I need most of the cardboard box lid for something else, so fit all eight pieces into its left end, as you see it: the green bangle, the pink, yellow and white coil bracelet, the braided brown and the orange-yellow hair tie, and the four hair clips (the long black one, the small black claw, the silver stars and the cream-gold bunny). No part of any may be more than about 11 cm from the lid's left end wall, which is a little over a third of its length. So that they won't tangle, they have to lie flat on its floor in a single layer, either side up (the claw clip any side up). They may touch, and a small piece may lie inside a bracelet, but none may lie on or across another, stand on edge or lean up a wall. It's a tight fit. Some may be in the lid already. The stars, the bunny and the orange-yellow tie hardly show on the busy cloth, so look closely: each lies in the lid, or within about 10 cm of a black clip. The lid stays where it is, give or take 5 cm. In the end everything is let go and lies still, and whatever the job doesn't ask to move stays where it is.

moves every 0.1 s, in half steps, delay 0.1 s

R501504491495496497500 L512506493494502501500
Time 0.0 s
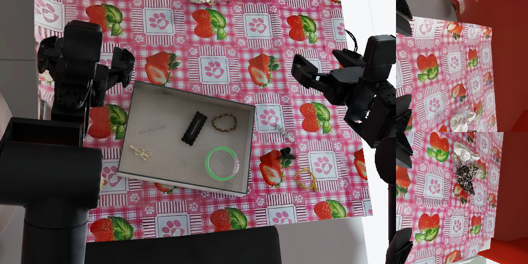C572 R606678343485559579598497521082e626638212 L490676333506558582600501492082e486638200

R501510481490492493500 L524510485489504502500
R500512471485486490492 L544512477482508505494
R498516463479482488492e561486527 L554516469476512508494e479500534
R500518461476480486487e566482535 L562518469476514508490e481500543
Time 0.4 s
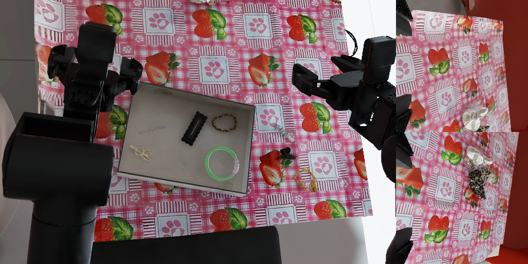C572 R607681337483567572596494528080e631637213 L496680328507566574599503489081e486639202

R504516462478480483490 L561516471476512508492
R498516460478480485488 L563518468474512507491
R496518459477480487492 L566516470474512507494
R498518460477480487489 L563516470476512508492
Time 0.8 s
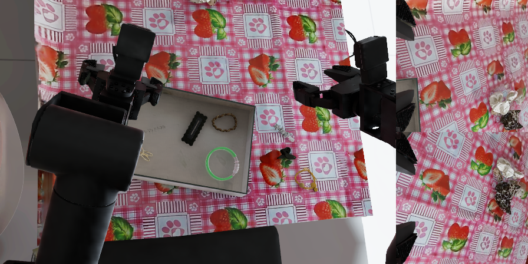C572 R608686327482582555590490543065e642633222 L509685320508582557598506479070e485639213

R498518460478480485492 L566518470476512508494e454484575
R499520458477480484489 L557522466473512508491e440474585
R499520456476480486492 L557524461468514508494e456472594
R502520458476480486489 L567526454463514509491e481472596
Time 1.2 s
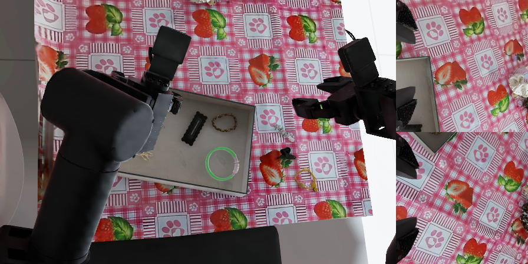C572 R606691318483591538581491558054e650628232 L520689314508589545596506472062e483637225

R511520462476482482492e567428586 L570526453462516510494e507476594
R516520462475480480489e554426592 L569526455463516509491e528478584
R520522460475480480492e536430587 L569522462468514508494
R517514482487488487495 L541514479483508503500
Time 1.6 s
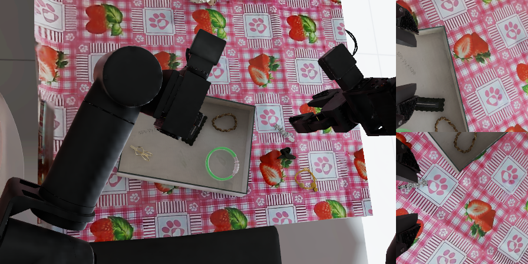C572 R607694310488597522573494568044e659618243 L531694306505597524593505463054e484633237

R507512483489490491492 L538512480486508503494e502482537
R502514475485488490493 L532514481484506506495e494476544
R505514475485488490495 L532514481484508506500
R508508491493494493500 L517508490491506503500
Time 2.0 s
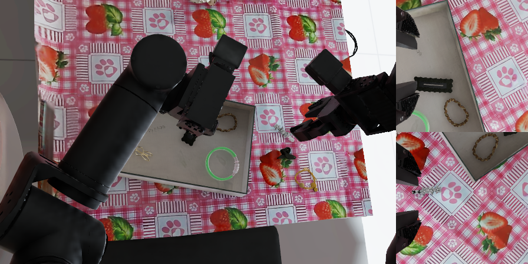C572 R607697305493599511567496574036e660612252 L538697302503599512591502458049e487630245

R507506490493494496494 L518506491493504503494
R504506486492494494494e501478527 L517506490492504504495e492480530
R504506486492494494495e500476529 L522506488492504502500e488476535
R506506494494496494500 L508504496495504504500
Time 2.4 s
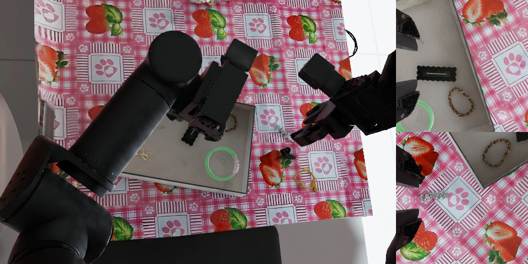C572 R608698302496600505563499578031e660609257 L543698299502600506590501456044e489628250

R504506493496496495500 L507506493493502503500
R501504491495496497500e499482519 L513506492493502503500
R503504492495496497500e502476523 L514504493494504501500e493478529
R507504497496496495500 L514504493494504501500e486474532
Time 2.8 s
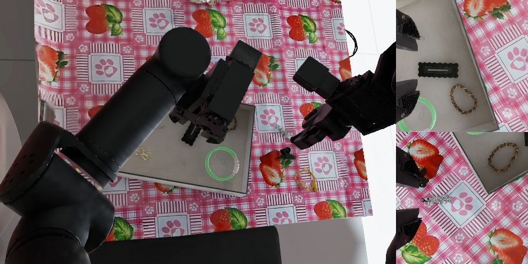C572 R608699300499600501560500580030e659606261 L546700297502600500589499454043e489625254

R505504496
R499502497
hold
hold
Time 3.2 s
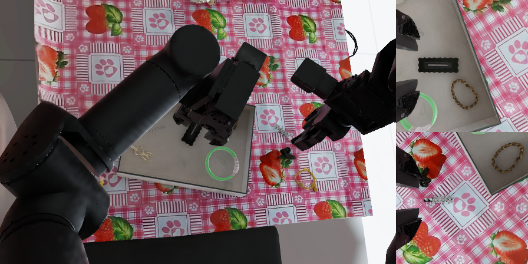C572 R608700299500600500560500580030e659605262 L546700297500600500588500453043e488622257

hold
L502508508
L508518517
L512526522
L511530519e508476527
L506528516e501474527
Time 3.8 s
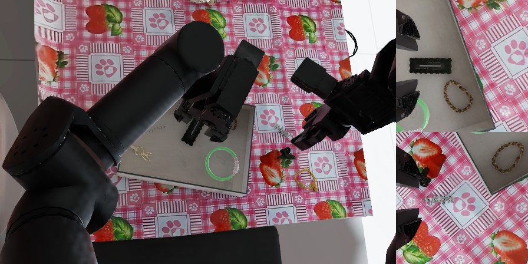C572 R609700300500600500560500580030e659605262 L548704300501600499588499453043e491621260

L499522516
L497520508
L504516501
L502514501
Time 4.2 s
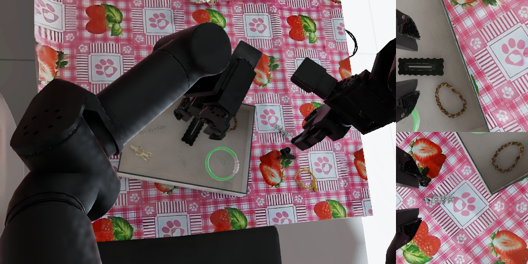C572 R609700300500600500560500580030e659605262 L548709302500600499588500453043e492618263

L503514502e498490511
L503514502e498488511
L498514503
L496510502
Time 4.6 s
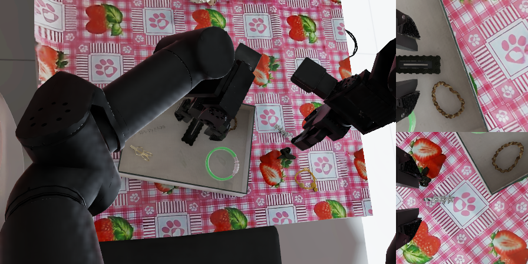C572 R609700300500600500560500580030e659605262 L549712302500600499588499453043e492616264

L500502500502498501477
L506498499501500498477
L505500496498500499482
L499502497500500500492
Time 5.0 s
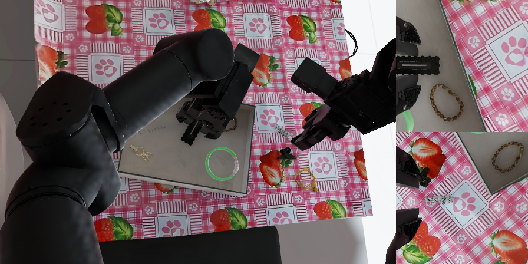C572 R609700300500600500560500580030e659605262 L549712302500600500589500454029e492617264

L499502497500500500492
L499502497500500500492
hold
hold
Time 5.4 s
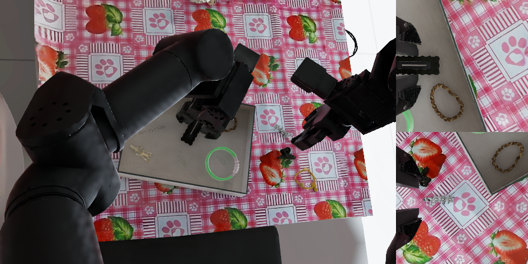C572 R609700300500600500560500580030e659605262 L549712302500600500589500454029e491617264

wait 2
L498482499
L498462499
L491444511501494498490
L478436519501488498490
L464460524501476498490
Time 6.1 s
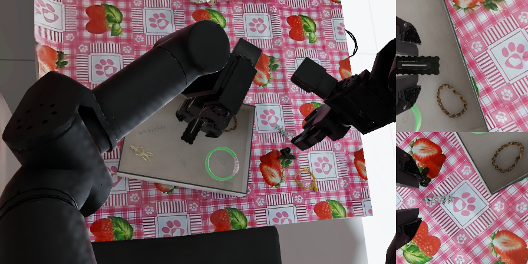C572 R609700300500600500560500580030e659605262 L546705302499600500590500456029e488617264

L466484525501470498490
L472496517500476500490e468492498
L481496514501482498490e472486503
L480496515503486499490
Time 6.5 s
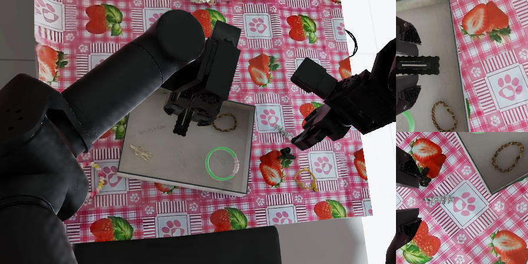C572 R609700300500600500560500580030e659605262 L540702306500600499597500474029e481616262

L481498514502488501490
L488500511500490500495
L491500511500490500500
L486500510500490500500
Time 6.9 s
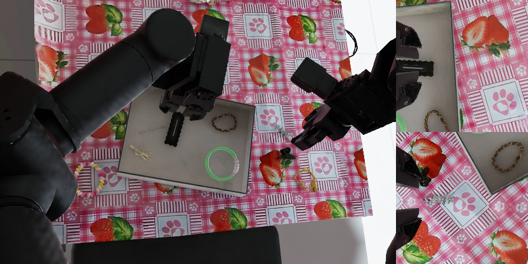C572 R609700300500600500560500580030e659605262 L536702308500600500598500481020e479616262

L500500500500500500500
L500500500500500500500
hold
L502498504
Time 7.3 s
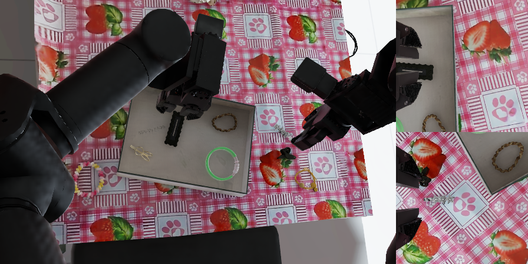C572 R609700300500600500560500580030e659605262 L536703308499600499598500483020e478616261

L502496504
L502496504
L502496504
L504498498501502498506
L505500489501504498506
L505508479501508498517
L505514475502510501514
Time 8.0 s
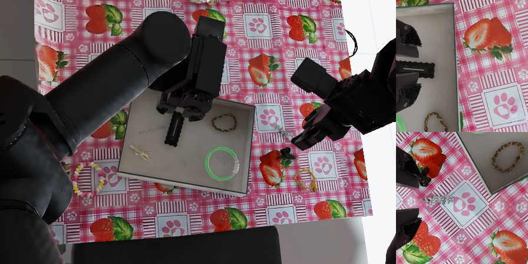C572 R609700300500600500560500580030e659605262 L536703306500600500598500481025e478616261

L504522476502508501515
L505524482500504500509e496500499
L501522488500502500505e496496502
L498514496
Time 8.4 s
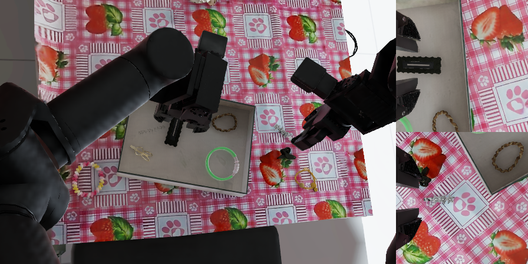C572 R609700300500600500560500580030e659605262 L538707302501600500597499477041e477617259

L497512501
L499514502
L500514500
L503514499
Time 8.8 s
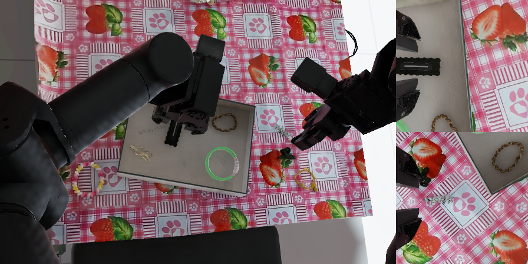C572 R609700300500600500560500580030e659605262 L537710302500600500597500477041e478617259

L503514499
L501508498500502500470
L501502498500502500470
L503500499500500500476
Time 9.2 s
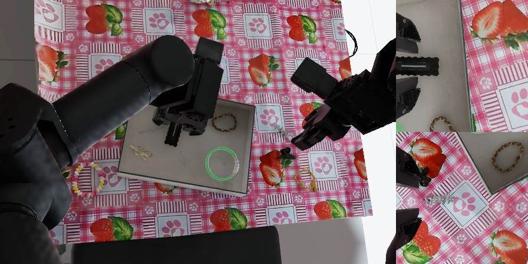C572 R609700300500600500560500580030e659605262 L537712302500600500597500476033e478618259

L502500501500500500483
L502500501500500500483
L502500501500500500483
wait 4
L502482501
L500466500
L498446513
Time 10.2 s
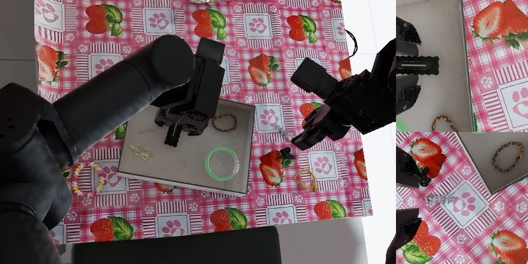C572 R609700300500600500560500580030e659605262 L538709301500600500597500476029e478617260

L493436524501496498490
L492456533503492499490
L493484529503492499490
L491500520500492500490
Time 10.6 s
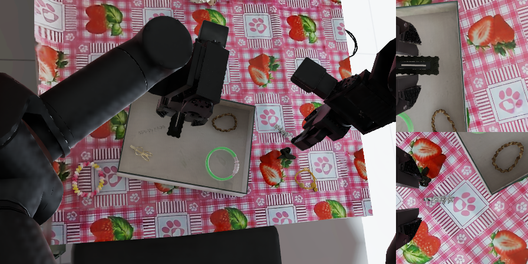C572 R609700300500600500560500580030e659605262 L536702305500600500598500480029e476615261

L497498519500494500490
L497498519500494500490e500484514
L499498519501494498490e498484513
L492498519502494501490
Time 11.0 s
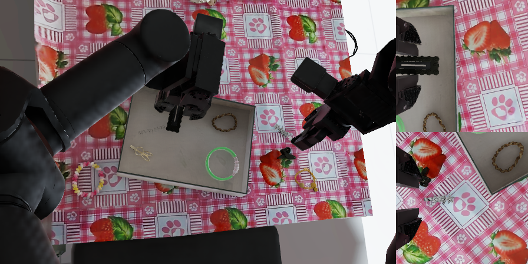C572 R609700300500600500560500580030e659605262 L536702308501600500599499484029e476614262

L492500512
L496498507
L501498503
L501498503
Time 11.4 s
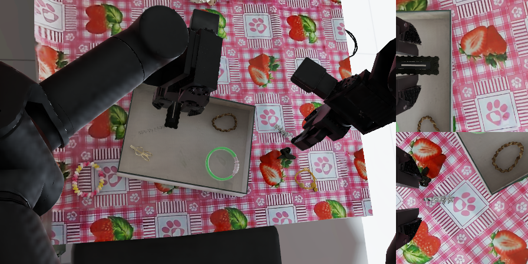C572 R609700300500600500560500580030e659605262 L535702310500600500599500486029e476613263

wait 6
L502508501500498500490
L502518501
L500528500
L498530499
L498528499
